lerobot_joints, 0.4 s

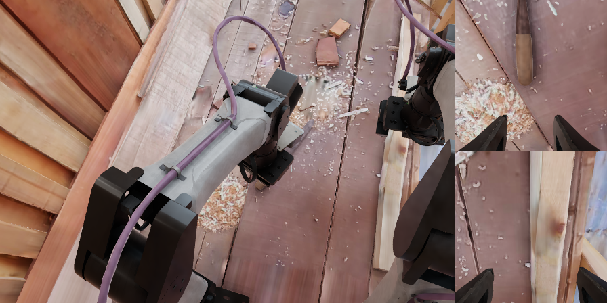R joints -6 118 94 -62 0 -5, 410 -183 101, 8 -1 -100, -2 -100 1, 63. L joints -15 94 66 -63 0 10, 268 71 104, -3 0 -100, -42 -91 1, 34. Camera 55 1 723, 36 22 -91, 27 -96 -13
{"right_j1.pos": -6.0, "right_j2.pos": 117.9, "right_j3.pos": 94.3, "right_j4.pos": -61.6, "right_j5.pos": -0.1, "right_j6.pos": -5.0, "right_grip.pos": 70, "left_j1.pos": -14.9, "left_j2.pos": 94.1, "left_j3.pos": 65.7, "left_j4.pos": -63.1, "left_j5.pos": 0.2, "left_j6.pos": 10.5, "left_grip.pos": 38}

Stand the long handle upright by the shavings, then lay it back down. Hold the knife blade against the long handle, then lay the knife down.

{"right_j1.pos": -6.0, "right_j2.pos": 117.0, "right_j3.pos": 94.7, "right_j4.pos": -61.8, "right_j5.pos": -0.9, "right_j6.pos": -4.4, "right_grip.pos": 70, "left_j1.pos": -15.0, "left_j2.pos": 93.5, "left_j3.pos": 66.4, "left_j4.pos": -63.1, "left_j5.pos": 0.1, "left_j6.pos": 10.4, "left_grip.pos": 38}
